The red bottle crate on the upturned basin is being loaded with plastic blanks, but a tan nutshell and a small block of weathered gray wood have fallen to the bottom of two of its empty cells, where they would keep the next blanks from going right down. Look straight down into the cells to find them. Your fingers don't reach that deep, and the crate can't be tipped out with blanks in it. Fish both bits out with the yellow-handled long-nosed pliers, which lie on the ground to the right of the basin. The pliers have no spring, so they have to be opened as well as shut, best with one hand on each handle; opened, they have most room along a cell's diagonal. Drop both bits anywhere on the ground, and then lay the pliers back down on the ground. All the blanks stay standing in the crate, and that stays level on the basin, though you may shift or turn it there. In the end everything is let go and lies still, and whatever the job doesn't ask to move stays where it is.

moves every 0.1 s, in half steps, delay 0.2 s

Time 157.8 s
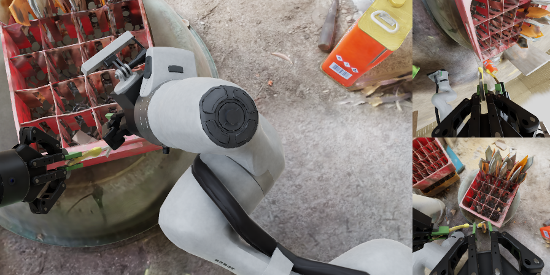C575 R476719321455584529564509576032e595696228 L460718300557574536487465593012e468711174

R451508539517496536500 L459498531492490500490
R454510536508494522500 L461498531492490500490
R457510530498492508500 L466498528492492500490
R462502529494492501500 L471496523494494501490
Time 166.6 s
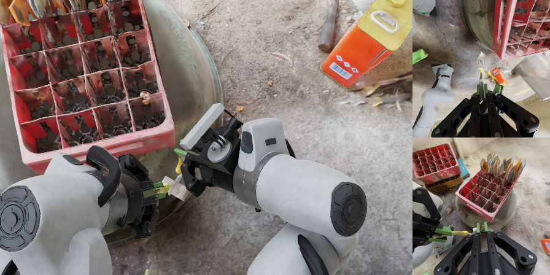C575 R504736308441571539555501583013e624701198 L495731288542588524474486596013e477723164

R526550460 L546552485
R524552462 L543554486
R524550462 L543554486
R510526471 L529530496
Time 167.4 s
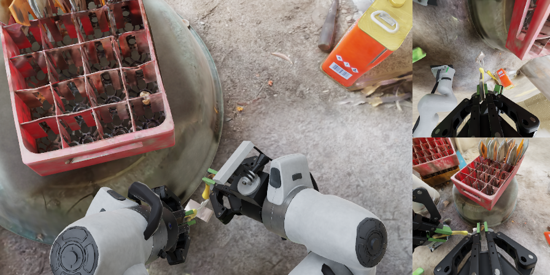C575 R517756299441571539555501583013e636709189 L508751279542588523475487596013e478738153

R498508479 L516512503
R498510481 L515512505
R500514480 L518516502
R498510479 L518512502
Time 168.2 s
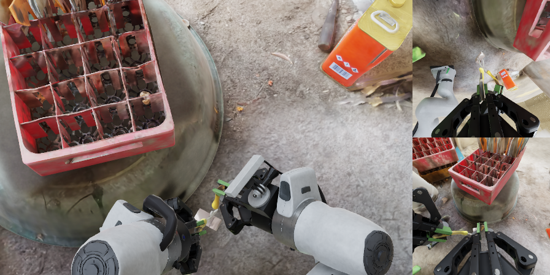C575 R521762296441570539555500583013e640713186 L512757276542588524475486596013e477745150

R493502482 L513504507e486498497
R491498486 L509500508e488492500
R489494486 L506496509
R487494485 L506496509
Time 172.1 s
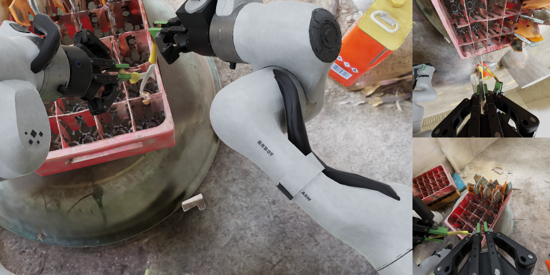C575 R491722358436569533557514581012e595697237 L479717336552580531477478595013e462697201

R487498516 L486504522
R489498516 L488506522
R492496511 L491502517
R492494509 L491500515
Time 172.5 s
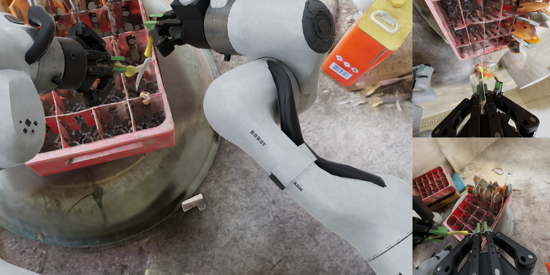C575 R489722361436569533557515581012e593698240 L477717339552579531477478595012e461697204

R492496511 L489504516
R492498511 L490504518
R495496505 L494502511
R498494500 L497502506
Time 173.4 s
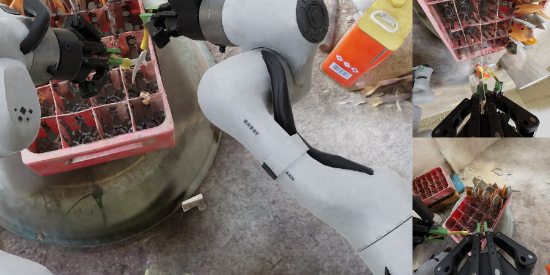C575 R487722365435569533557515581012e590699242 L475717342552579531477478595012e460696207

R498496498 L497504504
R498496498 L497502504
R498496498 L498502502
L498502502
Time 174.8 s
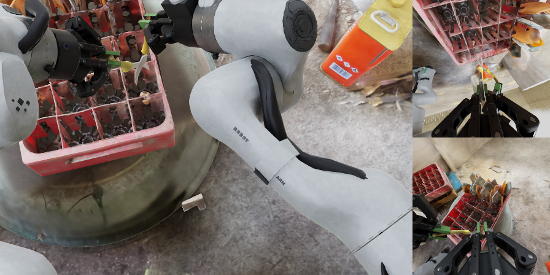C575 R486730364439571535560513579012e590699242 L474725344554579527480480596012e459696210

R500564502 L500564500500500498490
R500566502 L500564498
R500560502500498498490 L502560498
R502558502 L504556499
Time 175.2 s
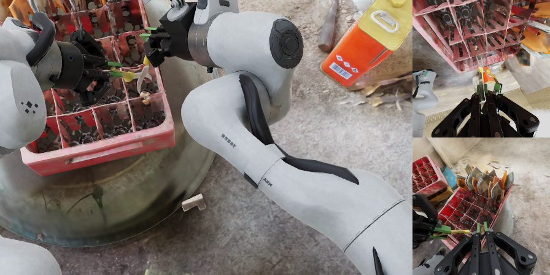C575 R486743364441572536561512578012e589699242 L473739344555579526482482597012e459696209

R502544502 L502542498
R502534500 L502532498
R502524500 L503522496
R502524500 L504520499
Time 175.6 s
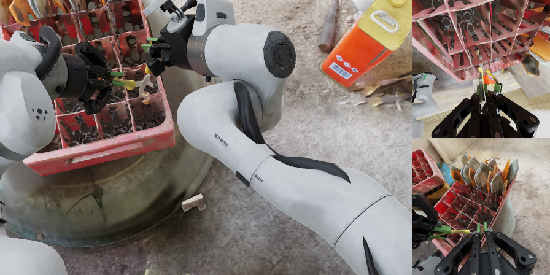C575 R486754364441573535561512578012e588700243 L473750344555579526482482597012e459696209

R500516500504500499490 L504514499498498500490
R498510500 L504508501496498501490
R496504497509500494490 L507500505493500505490
R495504493513500488490 L513500509488500508490
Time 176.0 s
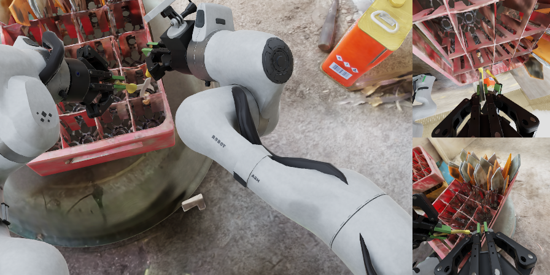C575 R486758364441572536561511579012e588700243 L474754344555579526481482597012e459696209

R491504486513502486490 L511500506486500511490
R487506481511502488490 L508500502486500511490
R488508479508500489490 L508500500488500508490
R488508479505500493490 L508500500489500506490
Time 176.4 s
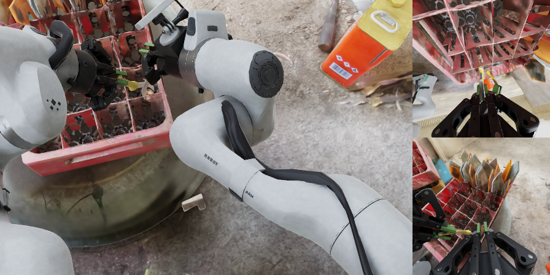C575 R485756363446573542562500579012e588699242 L475753346550584520481487597013e459695213

R487502481 L510492502493500503490
R487496483 L510486502
R487478485 L511472504
R488466487 L511460506
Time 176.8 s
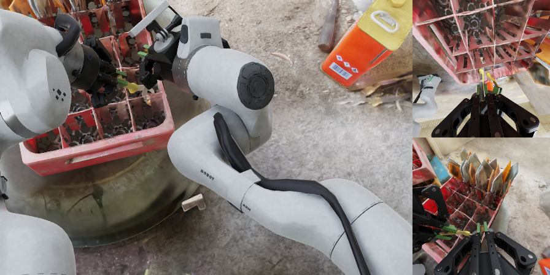C575 R485756362449573546563495578012e588699241 L474753345546588515482493598013e459695216

R488444487 L511438506
R486434487 L509428506
R486418487 L511412506
R489414486502498500490 L511406506502500500490
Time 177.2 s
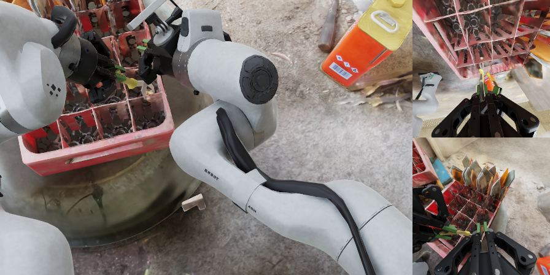C575 R485747362449573546562495578012e590698240 L474744345546588515482492598013e458695216

R489408486 L513402505
R489410484502498502490 L514404503
R489426486 L513420507500498500490
R488442487 L513436509
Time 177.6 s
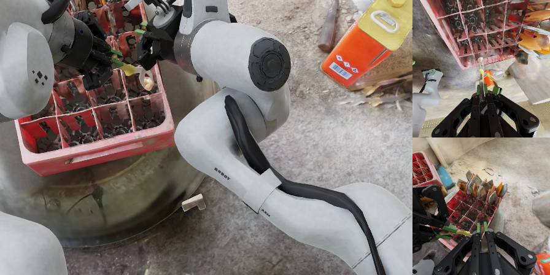C575 R485726361448572547563494578012e591698239 L475722344545588516482491598012e457695219

R486474489 L511468508
R484496489 L508488510
R484508489 L508502510
R486504489 L511498508
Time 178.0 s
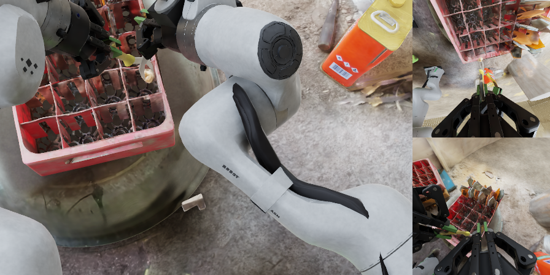C575 R485718361448571547563495578012e591698239 L475714344544589516482492598012e456695222

R486502489 L511496508
R486502489 L511496508
R486502489 L511496508
R486502489 L511496508
R495502475 L522496494
R504502460 L531496480
R518502440 L545496460
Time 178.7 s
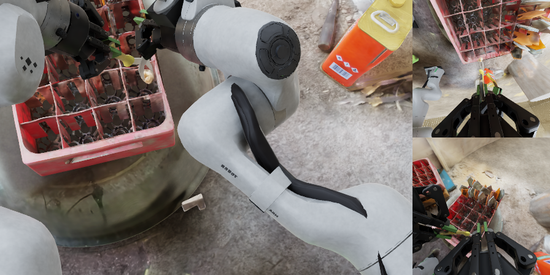C575 R485718361448572547563495578012e593698237 L475715344544589515482492598012e457695221

R524502431 L550496451
R526504430 L551498449
R524504431 L550500451
R525508434 L550502453
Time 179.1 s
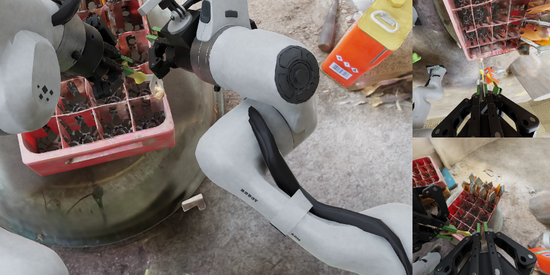C575 R492718352448572547563495578012e599696231 L481714335543589515482492598012e459695213

R525510434 L550504453
R528512432 L552506453
R527514434 L552508453
R527518436 L554512456
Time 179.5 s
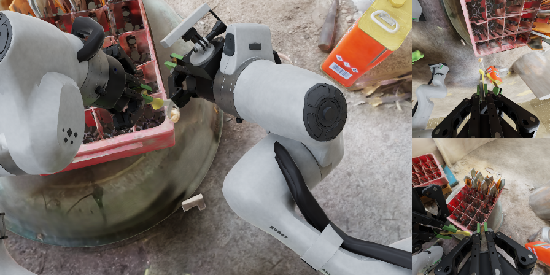C575 R500719340448572546563495578012e610695222 L489715323543589515482492598012e463698202

R526520438 L553516457
R528524438 L553518457
R530526441 L555520460
R530532443 L554526462
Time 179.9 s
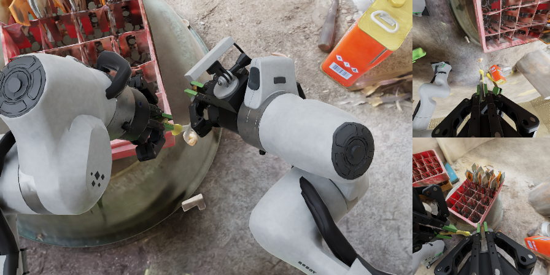C575 R508722329448572546563495578012e620697212 L498718312543589515482492598012e466701191

R529534447 L554528466
R528538449 L553532468
R528538450 L553532468
R528542452 L552536472
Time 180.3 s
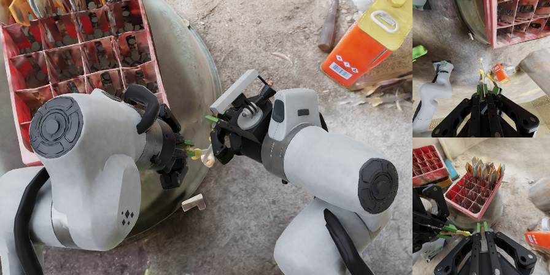C575 R517728320448572546563495578012e629701203 L506724303543589515482492598012e468706182

R527542454 L552538474
R527546458 L553540478
R526548460 L553542480
R525550464 L551544481
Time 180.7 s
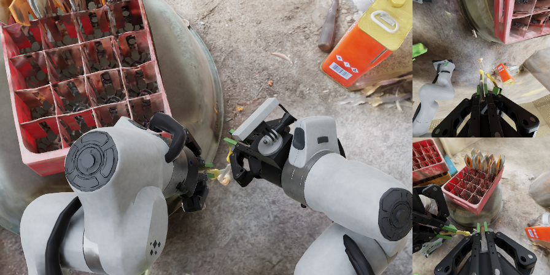C575 R527737312448572547563495578012e638708193 L516734295543589515482492598012e469712173

R525552464 L551546481505500497490
R525552466 L550546483505500497490
R525552466 L550546483
R509530477 L534524494503498494490
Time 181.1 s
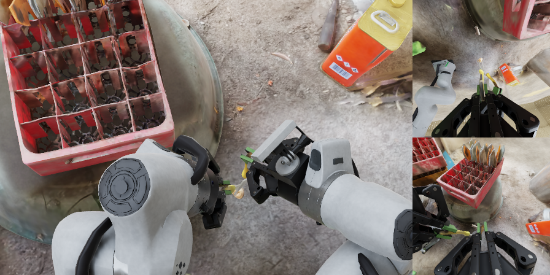C575 R535748307448572547563495577012e643714187 L524744290542589515483491598012e470717168

R506526479 L531520496503498494490
R506526479 L531520496
R511534474 L538528491
R502518480 L527512495
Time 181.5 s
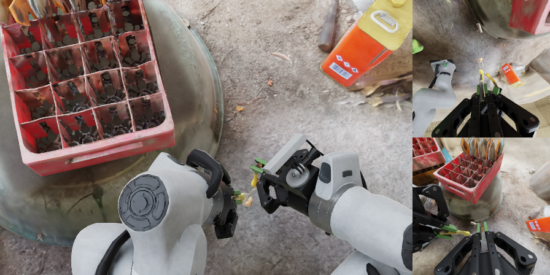C575 R539754305448572547563495578012e647719183 L528750288543589515482491598012e470719165

R495512483 L520506500
R495514485 L522508502
R499518484 L525512499
R497514483 L523508498
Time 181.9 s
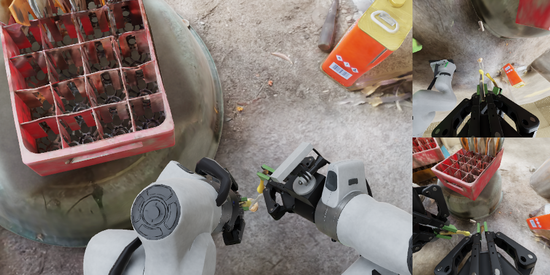C575 R542758303448572547563495577012e649723180 L532754286543589516482491598012e470721163

R495510483 L520504500
R495510485 L520506502
R495512485 L520506502
R495510485 L520504502
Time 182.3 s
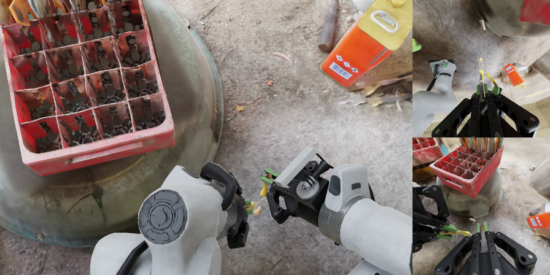C575 R545761301448572547563495577012e650725178 L534757285543589516482491598012e470722162

R491504486 L516500503
R488500489 L513496505
R486500489 L511494506
R486500489 L511494506
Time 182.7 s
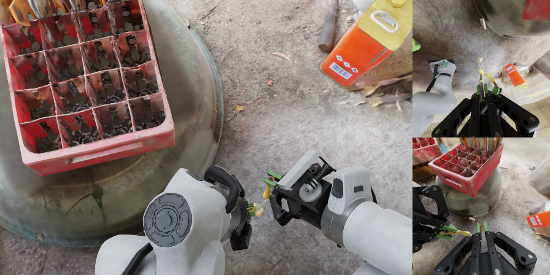C575 R546762301448571547563495577012e651727177 L535759284543589516483491598012e470723161

R486500489 L511494506
R486500489 L511494506
R486500489 L511494506
R486500489 L511494506
R491502494495496507490 L506496499510500490490
R494506501487494514490 L499500494517500485490
R499508506480494518490 L491506484522500480490
R506510513480496517490 L484512477520502482490
R506504511490498508490 L493504486511502486520
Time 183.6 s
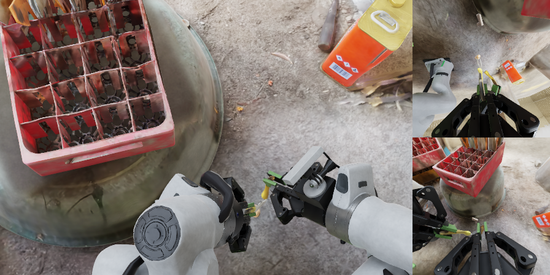C575 R546763301441570540562507578012e653727179 L534760283549584524481483597012e467728157

R501502504 L500500492503502494520
L493480493498502500524
L482464486500500500515
R513512507498502491490 L474450479498500500511
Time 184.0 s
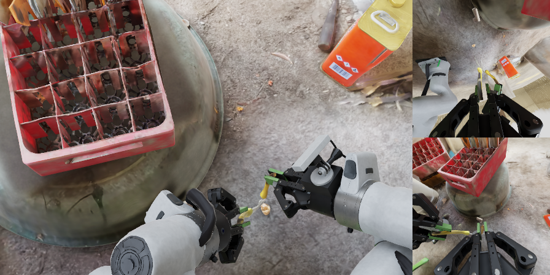C575 R546764302438570535560514579012e655726183 L533760282554580528481479596026e463735151

R526524511493502486490 L472448476498500498505
R543538521488504479490 L473448480498502498511
R548542526486504479490 L473448480500502500507
R552548527484504477490 L478446479500500500512
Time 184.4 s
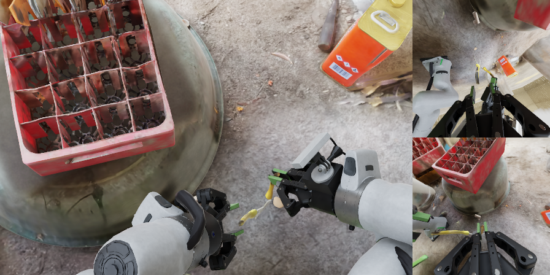C575 R550767303442575533562513577012e653724183 L528751279554580528481479596043e462736151

R550546526482502476490 L478444479498500500507
R550544526482502476490 L481454482498502500509
R550542526484504477490 L486464487
R552546525484504477490 L496480491
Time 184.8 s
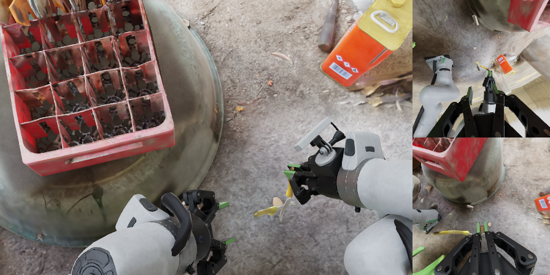C575 R560777307456587524566513574012e646716186 L523741277553580528481479596056e461735151

R551548522484504477490 L500492492
R548548526482504476490 L501498494
R546548525482502476490 L501498494
R546550523482504476490 L501498494
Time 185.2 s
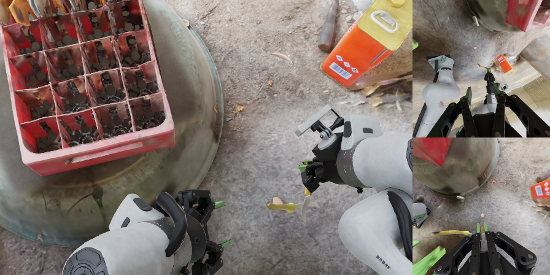C575 R570787311472595514570511571012e637707194 L521737276553580528482479596060e461734152

R546552523484504477490 L501498494
R545554521482504476490 L503498494
R541554520483502474490 L503498496
R539556520483502474490
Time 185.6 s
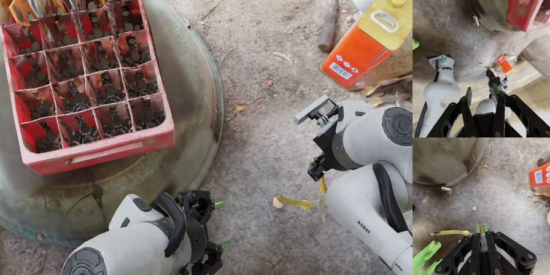C575 R580798315488599502574508567012e627700206 L521737276554580527482479596060e461734151

R537558518483504474490
R537558518480504476490
R535558519481504474490
R533560519481504474490
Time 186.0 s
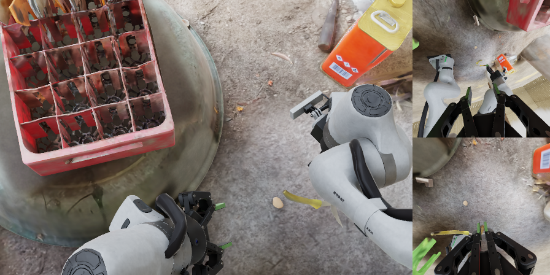C575 R587810318505599488576504565012e616696221 L521737275554580527482480596060e461735151

R529562516483502474490
R528562516482502476490
R526562515482504476490
R526562513482504478490
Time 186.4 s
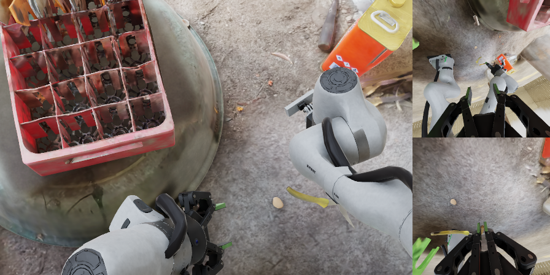C575 R594823321522594474578499562012e603697239 L521737275554580527482480596060e461735151

R524562513484502478490
R522564511485502481490
R520566510487502483490
R517562509490502488490
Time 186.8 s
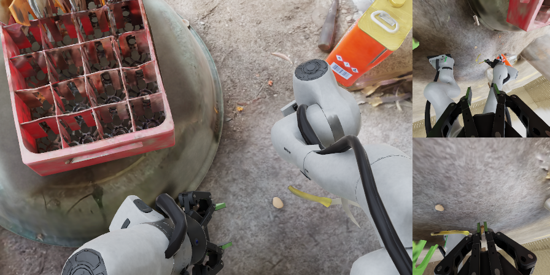C575 R599837324536585462580493560012e590705257 L521737275554580527482480596060e461735151

R511550506492502490490
R507538504493500493490
R506522501
R504520501
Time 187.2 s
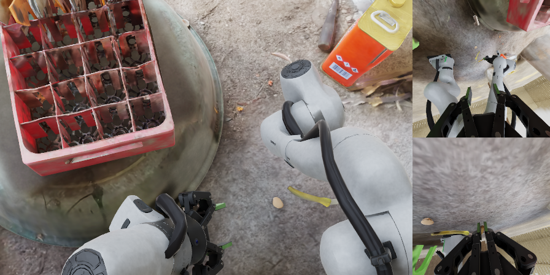C575 R601847325541580457580491560012e584711266 L521737275554580527482480596060e461735151

R504520501
R504526499
R504524499
R502518498
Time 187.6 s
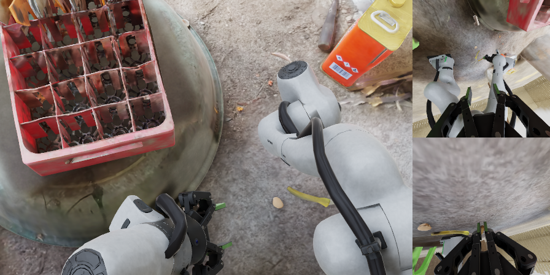C575 R602852325542579456580491560012e582714270 L521737275554580527482480596060e461735151

R502514498498500498490
R504518499
R504520501
R504512501
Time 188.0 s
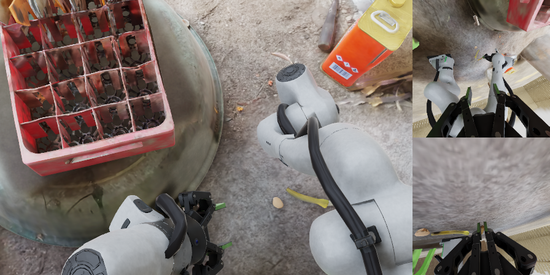C575 R602855325543579456580490560012e581716271 L521737275554580527482480596060e461735151

R502504498
hold
R503502496
R502502498
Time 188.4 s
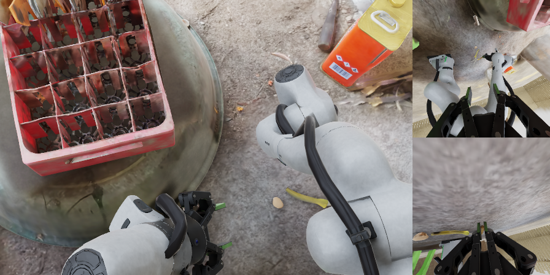C575 R602856325543579456580490560012e581717272 L521737275554580527482480596060e461735151

hold
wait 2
R502500500500500500514
R500500500500500500514
R500498502500500500528
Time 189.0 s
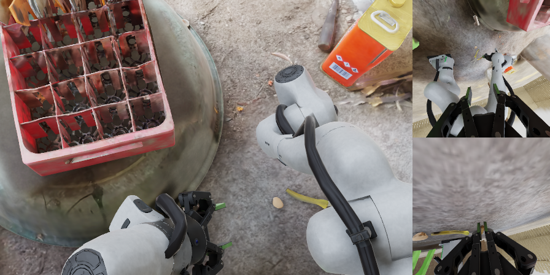C575 R602857325543578455580490560012e581717272 L521737275554580527482480596060e461735151

R498496502500500500520
R490476508500500500516
R485458515500500500507
R480428520500500500510
